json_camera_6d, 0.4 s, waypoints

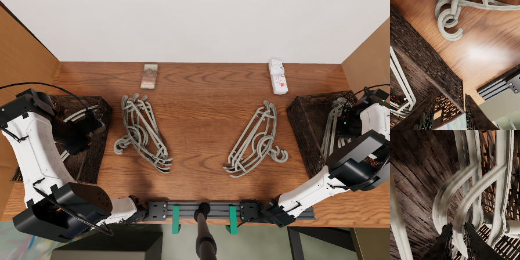R 649 35 727, 47 49 73, 81 8 -58, 11. L -373 52 599, 0 36 93, 76 61 -24, 31. Camera 791, -1 -36 -93
{"right": {"position": [0.649, 0.035, 0.727], "rotation": [0.340, -0.867, 0.364, 0.814, 0.078, -0.576], "gripper": 0.011}, "left": {"position": [-0.373, 0.052, 0.599], "rotation": [0.655, -0.705, 0.272, 0.756, 0.609, -0.241], "gripper": 0.031}}

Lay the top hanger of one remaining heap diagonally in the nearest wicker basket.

{"right": {"position": [0.644, 0.038, 0.721], "rotation": [0.332, -0.877, 0.348, 0.823, 0.089, -0.560], "gripper": 0.000}, "left": {"position": [-0.373, 0.051, 0.599], "rotation": [0.647, -0.712, 0.274, 0.762, 0.603, -0.236], "gripper": 0.032}}
